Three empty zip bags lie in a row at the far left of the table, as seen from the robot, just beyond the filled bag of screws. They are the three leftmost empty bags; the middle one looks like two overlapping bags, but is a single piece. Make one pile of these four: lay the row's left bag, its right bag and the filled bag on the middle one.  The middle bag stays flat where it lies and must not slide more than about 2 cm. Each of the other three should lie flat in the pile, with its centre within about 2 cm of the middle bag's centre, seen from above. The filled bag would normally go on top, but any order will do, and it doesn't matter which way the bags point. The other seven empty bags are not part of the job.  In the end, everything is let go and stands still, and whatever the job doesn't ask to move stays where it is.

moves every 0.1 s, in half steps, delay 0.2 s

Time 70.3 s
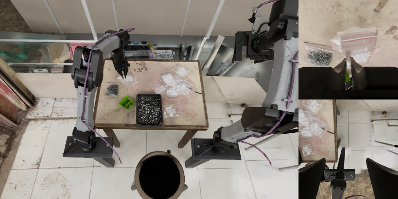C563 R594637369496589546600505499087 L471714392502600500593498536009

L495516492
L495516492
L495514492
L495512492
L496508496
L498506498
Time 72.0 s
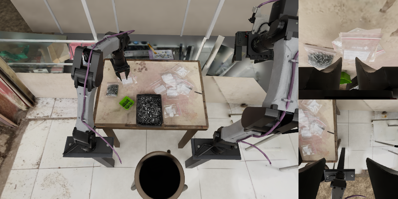C563 R594637369496589546600505499087 L470716391501600499593499536029

L485438485502510500515
L475434484510520497515
L459446465510532495531
L449468448504538498523
L456488452500536500513
L462500459500534500517
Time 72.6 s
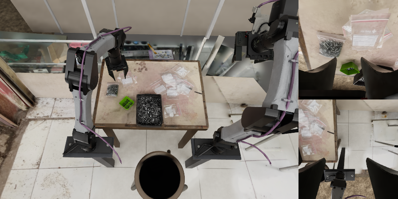C563 R594637369496589546600505499087 L465707385501600499596499527059

L469502467500530500517
L471500470500528500510
L480498480502522500500
L489504489502514498500
L493510495502508498500
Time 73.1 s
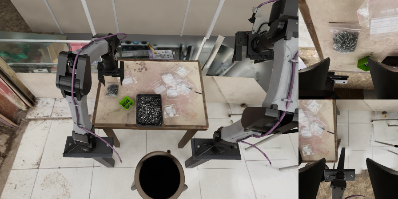C563 R594637369496589546600505499087 L457707376501600498600499509082

L496514496
L498512496
L500512498
L502514498
L502510498
